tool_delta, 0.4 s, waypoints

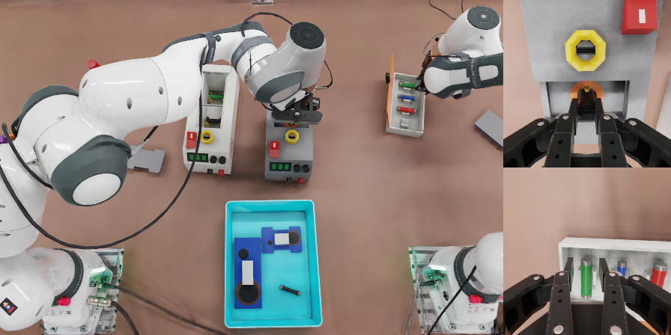R 525 1002 623, 3 99 13, -18 13 -97, 31. L 102 919 469, 0 100 2, -100 0 5, 20. Camera 1054, -1 95 32, 100 1 0

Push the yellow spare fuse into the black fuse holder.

R500499500500499499501 L500499515500500499481
